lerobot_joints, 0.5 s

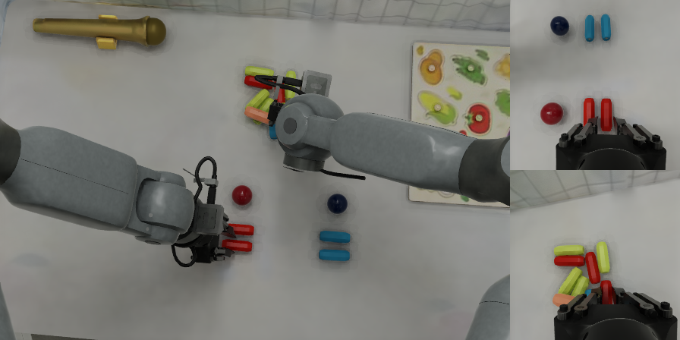R joints 19 66 -92 85 147 0 43, 540 -38 18, 36 11 -93, -5 -99 -13, 18. L joints -30 -64 115 -108 -68 21 -2, 298 40 15, 0 -36 -93, -100 0 0, 27. Camera 118 -16 1331, 23 2 -97, 9 -100 0
{"right_j1.pos": 19.2, "right_j2.pos": 66.3, "right_j3.pos": -91.8, "right_j4.pos": 84.7, "right_j5.pos": 146.9, "right_j6.pos": 0.5, "right_j7.pos": 42.9, "right_grip.pos": 20, "left_j1.pos": -30.1, "left_j2.pos": -64.2, "left_j3.pos": 115.3, "left_j4.pos": -107.7, "left_j5.pos": -68.2, "left_j6.pos": 20.5, "left_j7.pos": -2.3, "left_grip.pos": 30}

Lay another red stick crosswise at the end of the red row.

{"right_j1.pos": 30.2, "right_j2.pos": 50.5, "right_j3.pos": -96.7, "right_j4.pos": 106.3, "right_j5.pos": 128.8, "right_j6.pos": -16.5, "right_j7.pos": 35.7, "right_grip.pos": 0, "left_j1.pos": -38.9, "left_j2.pos": -55.6, "left_j3.pos": 113.9, "left_j4.pos": -115.9, "left_j5.pos": -76.2, "left_j6.pos": 25.2, "left_j7.pos": -5.6, "left_grip.pos": 30}
